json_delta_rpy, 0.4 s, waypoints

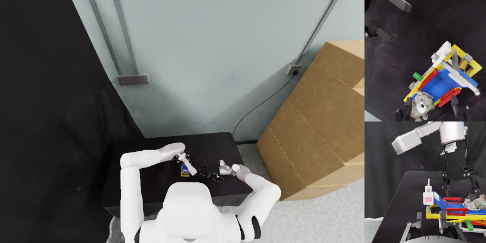R 379 -137 126, 4 100 -1, 100 -4 3, 32. L 469 -21 118, 18 -19 -97, -54 80 -26, 69. Camera -58 14 1181, 67 -3 -74, -7 -100 -3

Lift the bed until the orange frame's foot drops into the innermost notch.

{"right": {"position": {"x": 0.2, "y": 0.1, "z": 0.3}, "rotation": {"roll": 0.1, "pitch": 0.0, "yaw": 0.0}, "grip": 0.45}, "left": {"position": {"x": -8.0, "y": 1.5, "z": -9.8}, "rotation": {"roll": 10.0, "pitch": 1.0, "yaw": -23.6}, "grip": 1.00}}
